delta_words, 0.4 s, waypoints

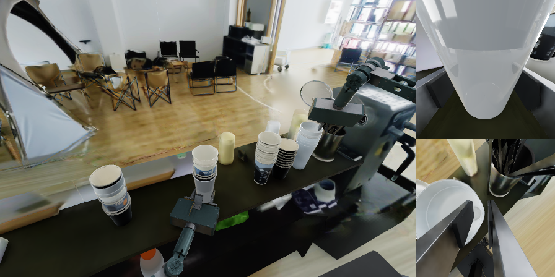R 476 426 689, 19 86 47, 92 0 -38, 18. L -8 619 512, 28 7 96, 96 0 -28, 62. Base. Head -20 35. Camera 654, 0 57 82, 100 -1 0

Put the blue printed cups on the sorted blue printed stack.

R right 2 up 13 near 2 tipaway 0 open 6 L right 0 close 3 B500500500 E501499
